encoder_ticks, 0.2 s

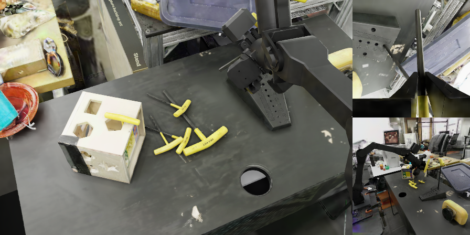R joints -11 114 95 -24 8 -124, 537 -133 211, 68 -28 -67, 72 41 56, 7. Camera 95 264 783, 51 -24 -83, -42 -91 0
1919,3342,3129,1773,2138,642,7

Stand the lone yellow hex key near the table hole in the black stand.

1907,3360,3152,1769,2141,522,0
